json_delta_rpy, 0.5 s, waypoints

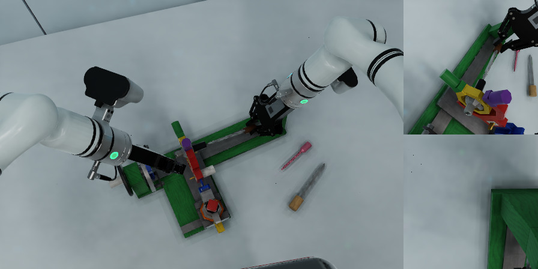R 372 -134 66, -5 44 -89, -99 -13 -1, 13. L 310 49 184, -17 -53 -83, -61 -61 51, 25. Camera 112 49 1063, 26 -7 -96, -26 -97 0

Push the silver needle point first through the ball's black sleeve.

{"right": {"position": {"x": -0.2, "y": 6.4, "z": 2.0}, "rotation": {"roll": 0.0, "pitch": 0.0, "yaw": 0.1}, "grip": 0.00}, "left": {"position": {"x": 0.1, "y": 0.1, "z": 0.0}}}
